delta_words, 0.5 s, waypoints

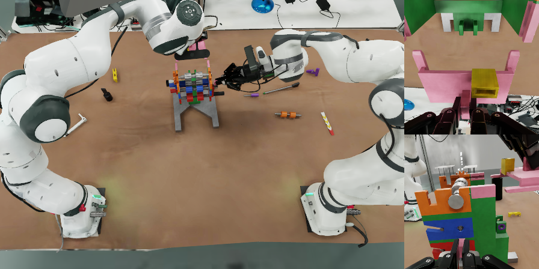R 66 901 625, -96 26 -14, -12 7 99, 10. L -52 802 748, -6 87 49, -99 0 -12, 13. Camera 1172, 0 92 39, 100 0 0

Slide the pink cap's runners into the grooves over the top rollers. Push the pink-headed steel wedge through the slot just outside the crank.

R down 6 tipright 1 close 10 L right 0 close 13
